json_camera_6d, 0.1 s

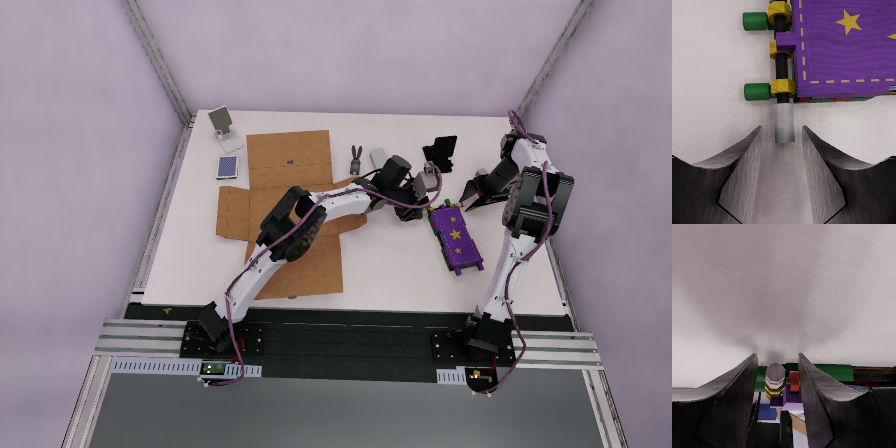R 395 -60 1088, -22 53 82, 31 84 -45, 32. L 243 -38 1063, 84 15 53, 18 83 -52, 31. Camera 930, 0 -49 -87
{"right": {"position": [0.395, -0.060, 1.088], "rotation": [0.924, -0.153, 0.350, 0.310, 0.837, -0.452], "gripper": 0.032}, "left": {"position": [0.243, -0.038, 1.063], "rotation": [0.520, -0.529, -0.670, 0.177, 0.834, -0.522], "gripper": 0.031}}

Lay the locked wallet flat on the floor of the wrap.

{"right": {"position": [0.381, -0.062, 1.077], "rotation": [0.911, -0.100, 0.400, 0.291, 0.843, -0.452], "gripper": 0.032}, "left": {"position": [0.249, -0.047, 1.054], "rotation": [0.502, -0.533, -0.681, 0.202, 0.838, -0.506], "gripper": 0.032}}
